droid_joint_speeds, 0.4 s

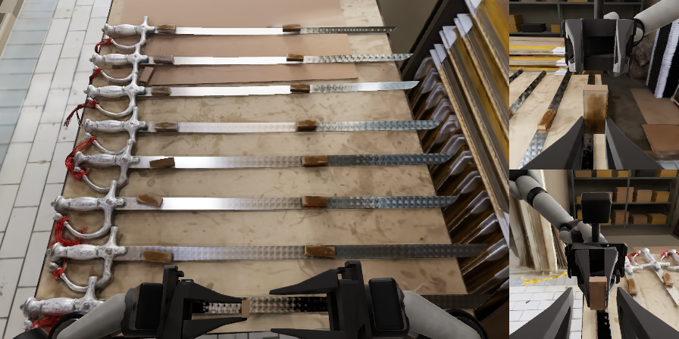R joints 11 57 -19 -113 37 -22 -67, 334 -64 153, -1 100 1, 100 1 0, 36. L joints -5 47 -44 -98 28 -29 -52, 337 -13 112, 1 -100 -1, -100 -1 -1, 17. Camera 313 -33 552, 45 0 -89, 0 -100 0

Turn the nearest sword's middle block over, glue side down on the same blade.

[-0.01, -0.05, -0.02, 0.03, -0.03, 0.00, 0.00, 0.66, 0.00, 0.00, 0.00, 0.00, 0.00, 0.00, 0.00, 0.89]
